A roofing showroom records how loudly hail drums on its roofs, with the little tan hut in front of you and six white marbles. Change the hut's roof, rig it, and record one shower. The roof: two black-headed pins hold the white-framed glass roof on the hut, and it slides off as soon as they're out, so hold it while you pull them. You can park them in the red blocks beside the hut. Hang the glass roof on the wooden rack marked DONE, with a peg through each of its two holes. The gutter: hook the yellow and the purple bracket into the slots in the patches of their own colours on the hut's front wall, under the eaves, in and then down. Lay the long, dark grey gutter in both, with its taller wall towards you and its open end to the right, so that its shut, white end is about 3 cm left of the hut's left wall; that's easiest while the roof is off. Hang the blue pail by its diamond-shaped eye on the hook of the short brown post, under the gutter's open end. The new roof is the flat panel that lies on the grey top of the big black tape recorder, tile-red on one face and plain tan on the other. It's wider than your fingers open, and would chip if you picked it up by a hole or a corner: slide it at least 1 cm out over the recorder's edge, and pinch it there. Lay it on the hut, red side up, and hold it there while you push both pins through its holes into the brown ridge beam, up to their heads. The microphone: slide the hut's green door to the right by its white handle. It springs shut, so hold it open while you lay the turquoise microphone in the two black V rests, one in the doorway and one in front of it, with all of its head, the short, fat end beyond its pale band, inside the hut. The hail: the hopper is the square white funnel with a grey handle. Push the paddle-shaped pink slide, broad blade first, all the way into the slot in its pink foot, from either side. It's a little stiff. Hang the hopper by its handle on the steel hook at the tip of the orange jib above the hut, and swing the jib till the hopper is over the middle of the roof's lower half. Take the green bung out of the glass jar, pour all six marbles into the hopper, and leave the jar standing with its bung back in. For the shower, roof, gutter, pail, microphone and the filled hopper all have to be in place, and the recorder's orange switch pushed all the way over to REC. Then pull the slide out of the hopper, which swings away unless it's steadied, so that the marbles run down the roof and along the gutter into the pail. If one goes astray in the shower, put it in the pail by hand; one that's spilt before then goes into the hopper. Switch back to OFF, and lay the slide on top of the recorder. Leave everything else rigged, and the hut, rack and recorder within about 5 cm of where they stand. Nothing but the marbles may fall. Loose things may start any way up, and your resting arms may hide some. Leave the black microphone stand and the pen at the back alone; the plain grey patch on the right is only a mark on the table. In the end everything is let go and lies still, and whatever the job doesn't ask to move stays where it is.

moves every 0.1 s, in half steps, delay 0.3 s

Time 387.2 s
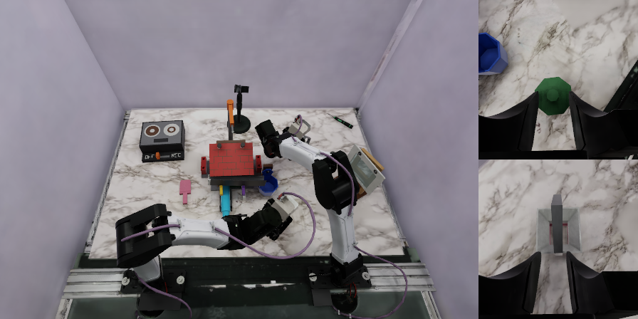C557 R563716411567546558565501424034 L541714332567549557565501424041

R514524501 L507510502
R513520499 L507510502
R513520499494498500500 L504510502
R511518498494498500500 L504510502
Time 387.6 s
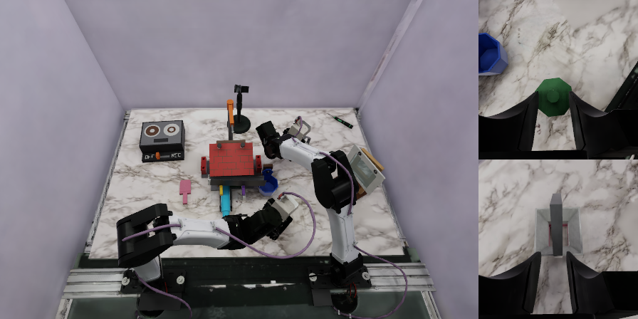C557 R564718411567546558565501424034 L541715333566548557565501424041

R504512499 L504510502
R500508500 L504510502
R497508500 L504510502
R497508500 L504510502
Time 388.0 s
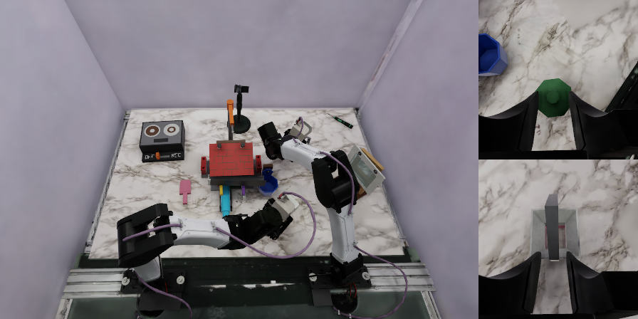C557 R566719411568546558565499424034 L541715333567548557565501424041

R499508499 L503508500
R499508499 L503506500
R499508499
R499508499
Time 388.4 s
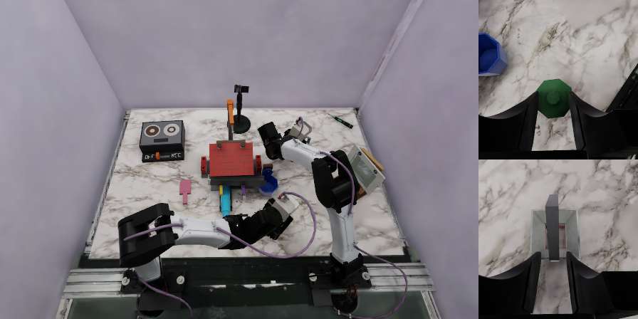C557 R566719411567546558565499424034 L541715333566549557565501424041

R499508499
R499508499
R497506500
hold
hold
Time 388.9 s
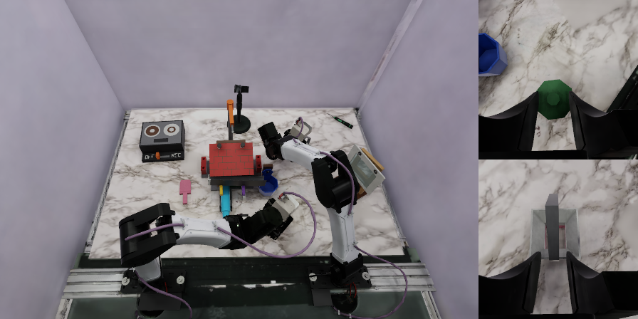C557 R566720411567546558566499425034 L542716333566548557565501424041

R500502500500500503465 L499502499499500501460
R500502500500500503465 L499502499499500501460
R500500500500500503477 L499502499499500501473
R500500500500500503489 L497504500499500501485
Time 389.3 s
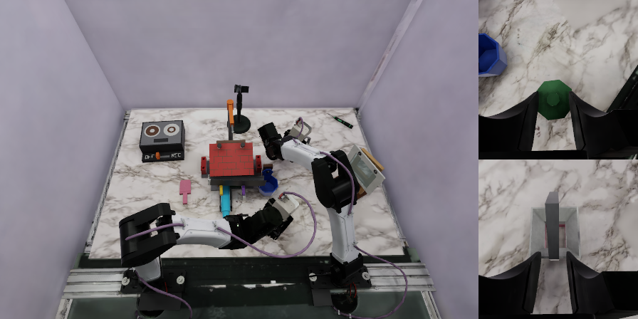C557 R566720411567547558566499425029 L542716333566548557565501424034

R500500500500500503489 L497502500499500501485
R500500500500500503489 L497502500499498501485
hold
hold
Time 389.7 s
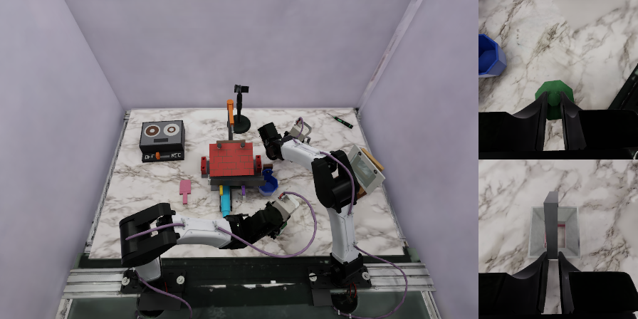C557 R565720411567547558566499425012 L542716333567548557565500424016

L497502497
L497502497
L497502497
L497502497
L497502497
L497502497
L497502497
L497502500
L496502501
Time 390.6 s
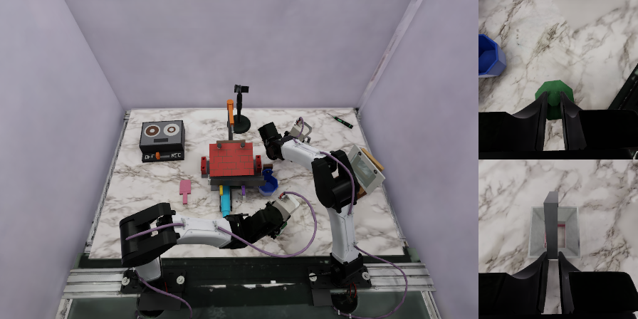C557 R566720411567547558566499425012 L542716333567549557565500424016

L496502501
L497502500
L497502500
L496502501
L496502501
L496502501
L497502500
L497502500
L497502500
L496502501
L496502501
L496502501
L496502501
L497502500
R503468495495500497490 L490486498501500504490
R505436488492500494490 L485470495500500506490
R503406492493498495490 L480446499500496506490
R503380497 L476424503501494504490
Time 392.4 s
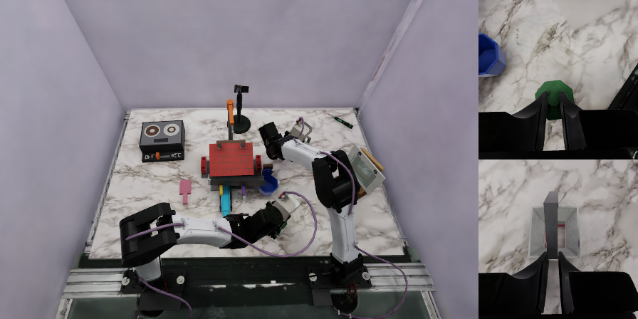C557 R566720412566547558566500425012 L542716333566549557565500424016

R498368510509496495490 L457426493503484500490
R495364518516492494490 L436440482504478499490
R492374518519488494490 L413464470504472502490
R490396509516478491490 L399490467504466502490
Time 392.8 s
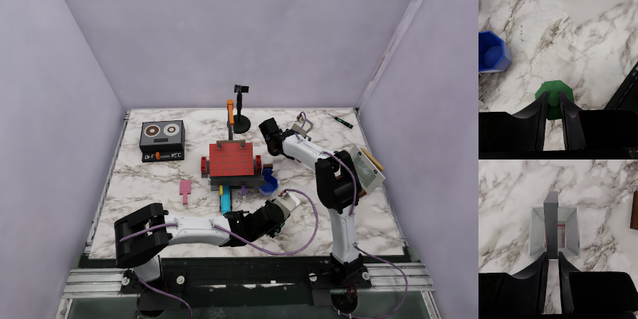C557 R565715409565553555567493426012 L540711333563552557566502425016

R486410505515470490490 L388508470503460500490
R483424502516466488490 L391516479503458497490
R479428497516462488490 L395524486503456495490
R476428497516460488490 L398532494505454493490
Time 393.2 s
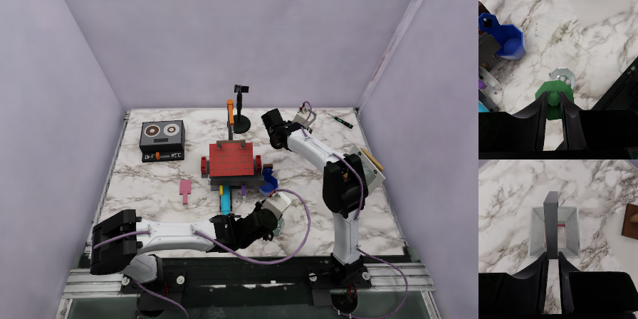C557 R565704409560553559572495431012 L530704328558550564574502432016

R475426496518460490490 L404540497503456495490
R473420494518462490490 L404548500504456496490
R475418496519462491490 L403550502504456496490
R475422493518462490490 L403552502504456496490
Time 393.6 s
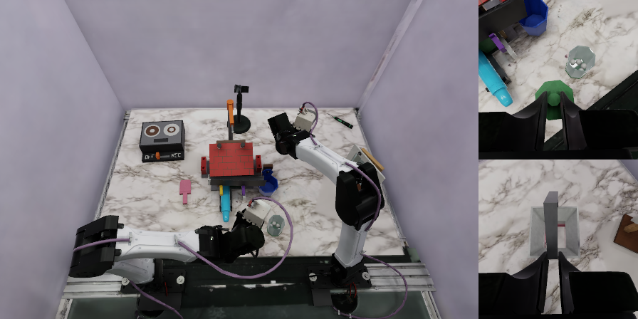C557 R564700404550554568583491446012 L517707324546549574585501447016

R477424489516460491490 L401554502504458499490
R475424487516458491490 L399554501506458500490
R475426490515460492490 L401550499507462502490
R475422484516454491490 L414548496508468503490
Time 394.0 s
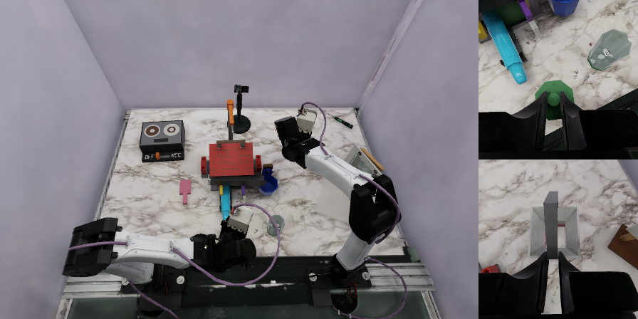C557 R563695399538553576592488462012 L505715323532549581593500463016

R477418480515450492490 L424550495508474506490
R481424469510446491490 L455548500507484502490
R484424466508444488490 L480544504507492499490
R485426465507444486490 L490538506506496500490
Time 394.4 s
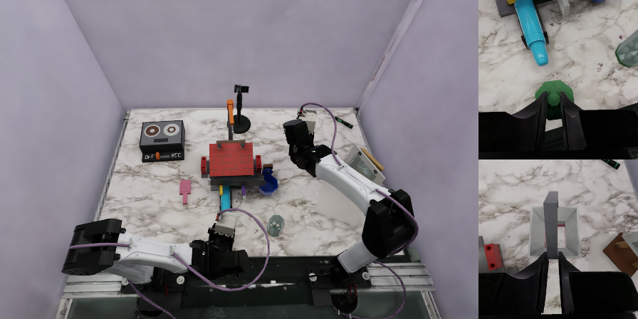C557 R561690393522555581597486483012 L495722321520550584597498478016

R488428465507444486490 L495532507504498502490
R486422469509444489490 L493522507505498503490
R483418475512448489490 L487516506504498504490
R484416485515458492490 L486510505504498504490
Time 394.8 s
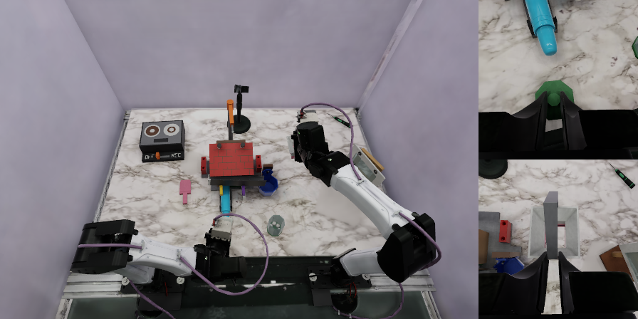C557 R558682385500555583598485510012 L492728321517550585598499481016

R482416492519462494490 L483510505504498504490
R486416496520466496490 L483510505505500506490
R489420496520468496490 L483510505505500506490
R490422501520474496490 L481510506505498506490
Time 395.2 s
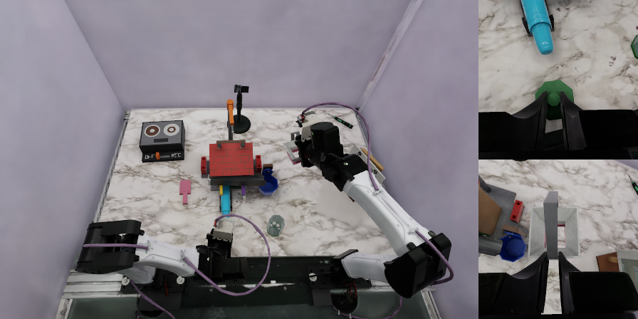C557 R557677378482559579593484534012 L494730321517550585598498482016

R491426508521480497490 L478510506504498507490
R495430515523486499490 L478510506505498509490
R499428520524488500490 L478510506505500509490
R501424523527490500490 L480510504505500509490
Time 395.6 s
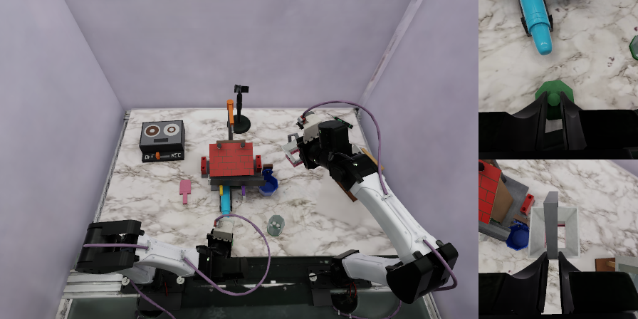C557 R556673374471560574587483547012 L494730321518550585598497482016

R501418523530490500490 L480510504505500509490
R500418524531492502490 L480510504504500507490
R500424524528494502490 L478508506505500509490
R500430527528496502490 L478510506505498509490
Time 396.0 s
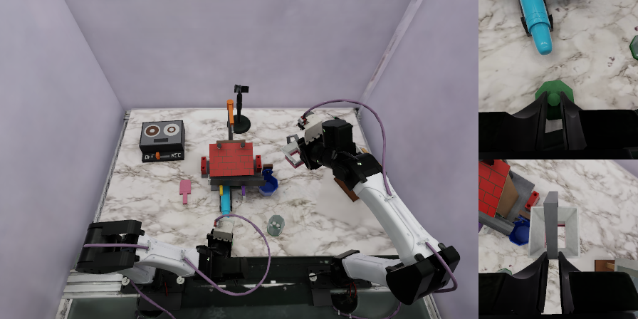C557 R556672372467561572584484552012 L494730321517550585598497482016

R500434530527498500490 L480510504505500509490
R500436530527500500490 L480510504505500509490
R500436530525500502490 L478508506504500507490
R500436530525502502490 L478508506504500507490
